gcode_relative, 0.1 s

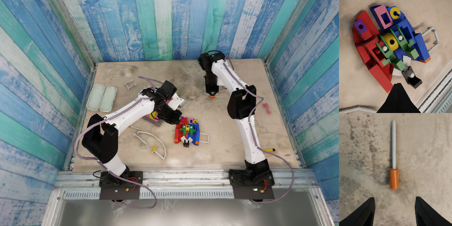R 459 -170 67, 4 -21 -98, -100 7 -6, 42. L 234 35 129, -4 -48 -88, -56 -72 42, 0. Camera -176 59 924, 50 1 -86, -1 -100 -2

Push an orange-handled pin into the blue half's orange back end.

T1 G91 G1 X0.0 Y-1.5 Z-5.9 A0.0 B0.2 C0.1 S30.5
